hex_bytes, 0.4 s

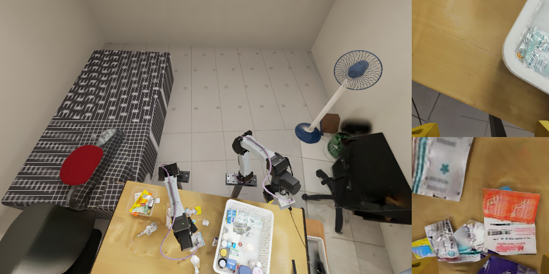R -104 1187 127, 5 100 -7, -80 0 -60, 61. L 352 1005 263, 11 91 -40, -96 0 -28, 54. Camera 1269, 0 84 54, 100 0 0

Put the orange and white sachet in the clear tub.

7E984185480A7E18645CE80080080080080080069E
